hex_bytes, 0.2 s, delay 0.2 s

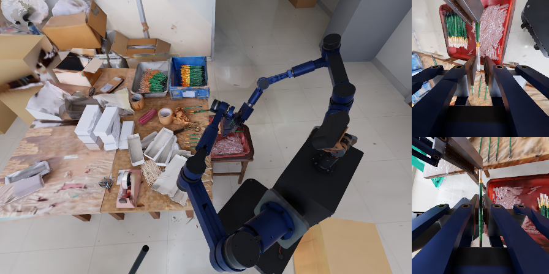R 167 985 795, -48 79 -39, -14 37 92, 5. L 97 979 768, -5 93 37, 12 37 -92, 13. Camera 1077, -1 80 60, 100 1 0

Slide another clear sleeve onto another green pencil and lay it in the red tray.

800800800800800800F67800800800800800800CE1
